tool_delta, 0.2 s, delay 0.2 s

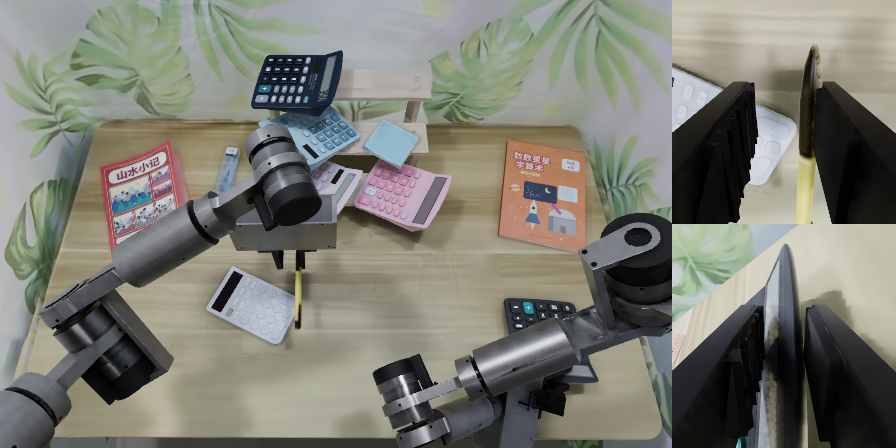R 340 735 127, 82 49 31, -6 60 -80, 20. L -66 694 300, 0 100 1, 100 0 2, 26. Camera 779, 1 89 46, 100 -1 0

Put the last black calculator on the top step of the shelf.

R527455472504496499480 L500500500500500500501
